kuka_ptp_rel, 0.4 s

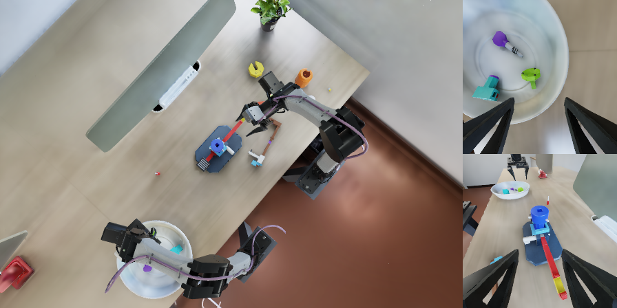R joints -12 102 61 -41 -64 -82, 341 -135 142, 24 87 -43, 97 -26 1, 63. L joints 25 112 90 -59 -11 -62, 353 419 112, 4 23 -97, 100 -4 3, 71. Camera 240 50 1176, 7 -7 -100, -75 -66 0

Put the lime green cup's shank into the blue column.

R: PTP_REL {A1 0.00, A2 0.00, A3 0.12, A4 -0.02, A5 0.00, A6 0.00}
R: GRIP(63.1)
L: PTP_REL {A1 2.26, A2 2.55, A3 -0.04, A4 1.22, A5 1.19, A6 -0.62}
L: GRIP(71.8)
